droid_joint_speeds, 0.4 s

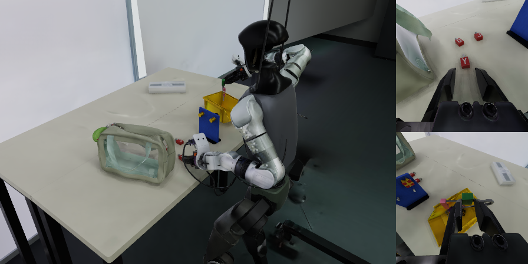R joints -45 -103 62 7 85 -6 39, 322 -271 157, 70 50 -51, 60 -80 5, 20. L joints 30 11 -2 -41 8 23 -21, 212 137 28, 86 -25 -45, -35 -92 -15, 34. Camera -434 949 760, 51 -69 -52, -80 -60 0

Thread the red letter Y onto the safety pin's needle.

[-0.39, 0.09, -0.24, 0.04, -0.12, 0.76, 0.55, 0.91, -0.34, -0.06, -0.07, 0.30, 0.06, 0.07, 0.07, 0.58]
